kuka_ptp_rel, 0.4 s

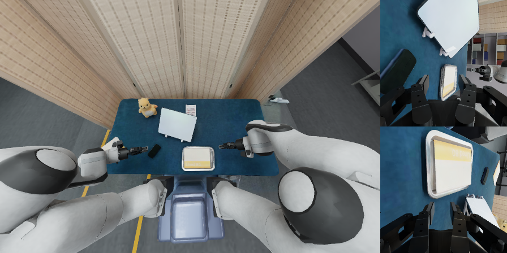R joints -17 -1 -7 -160 51 121 68, 296 -238 111, -1 75 -67, 0 67 75, 28. L joints 21 5 31 -158 -53 102 35, 268 311 137, 29 -86 -41, 8 -41 91, 50. Camera 140 -15 884, 38 2 -93, 2 -100 -1

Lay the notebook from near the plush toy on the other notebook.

R: PTP_REL {A1 0.00, A2 0.00, A3 0.00, A4 0.00, A5 0.00, A6 0.00, A7 -0.05}
R: GRIP(27.8)
L: PTP_REL {A1 10.24, A2 11.95, A3 3.03, A4 14.68, A5 0.72, A6 -11.35, A7 1.98}
L: GRIP(50.2)
